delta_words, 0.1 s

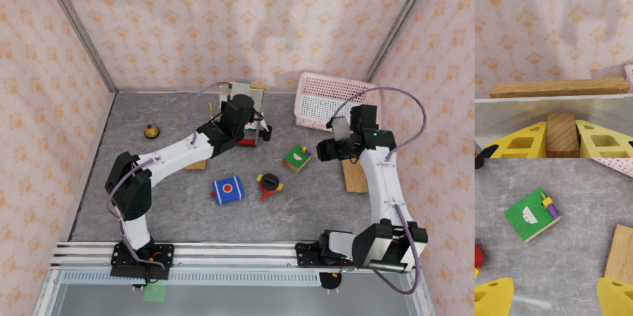R 311 727 455, -9 88 46, 98 0 20, 61. L 14 636 601, 10 23 97, 99 2 -11, 18. Camera 939, 1 86 50, 100 -1 0

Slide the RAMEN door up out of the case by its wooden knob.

R tipaway 0 open 1 L left 3 up 40 near 5 tipaway 3 cw 1 tipright 2 close 18
